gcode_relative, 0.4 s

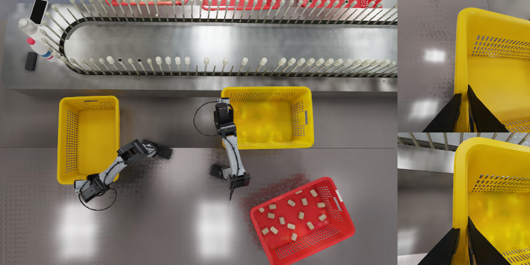R 326 -77 248, 57 8 -82, 34 -93 15, 9. L -295 510 143, -11 67 -73, 91 36 19, 9. Camera -1 -17 1532, 13 2 -99, 33 -94 2

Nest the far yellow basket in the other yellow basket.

T1 G91 G1 X-16.3 Y56.5 Z-0.7 A-0.4 B0.0 C0.9 S0.0
T2 G91 G1 X-1.4 Y0.6 Z1.8 A0.5 B0.2 C-0.1 S0.0
